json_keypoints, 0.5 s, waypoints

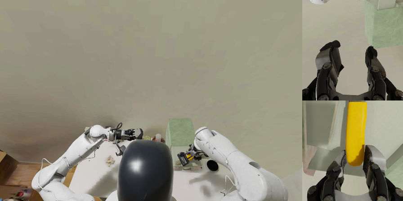R 359 -270 263, 6 9 -99, 88 46 9, 32. L 403 48 392, 9 -99 -12, 10 12 -99, 43. Camera -76 -33 1198, 69 4 -72, 6 -100 1
{"right": {"points": [351.8, -280.6, 382.0, 336.1, -282.2, 260.2, 382.0, -258.1, 265.1]}, "left": {"points": [391.5, 166.6, 405.6, 405.6, 51.8, 360.9, 399.6, 44.0, 422.6]}}

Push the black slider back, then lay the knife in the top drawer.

{"right": {"points": [352.3, -280.8, 371.2, 350.6, -274.8, 251.0, 368.2, -265.6, 252.8]}, "left": {"points": [391.6, 166.4, 405.7, 405.7, 51.8, 360.0, 399.4, 43.7, 423.5]}}
